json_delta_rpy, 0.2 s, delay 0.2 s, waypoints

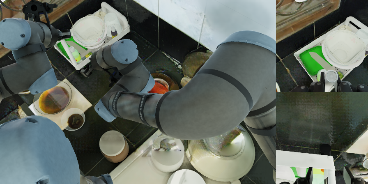R 578 300 101, 33 64 -69, -88 47 1, 55. L 598 365 251, 65 5 -76, 11 -99 3, 18. Camera 11 -6 887, 49 10 -87, 5 -100 -9

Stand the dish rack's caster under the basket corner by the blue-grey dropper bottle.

{"right": {"position": {"x": 0.2, "y": -0.3, "z": 0.3}, "rotation": {"roll": -0.4, "pitch": -0.4, "yaw": 0.1}}, "left": {"position": {"x": 0.2, "y": 0.1, "z": -1.2}, "rotation": {"roll": -0.3, "pitch": 0.6, "yaw": 0.0}, "grip": 0.00}}
